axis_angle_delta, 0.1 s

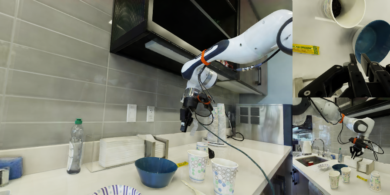R 651 -83 204, -4 40 -91, -18 90 40, 12. Camera 235 532 289, 76 -65 8, -65 -75 7

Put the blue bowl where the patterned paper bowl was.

position: 1.7 2.8 -3.5; rotation: -0.54 0.66 0.53 1.8; gripper: 3.2
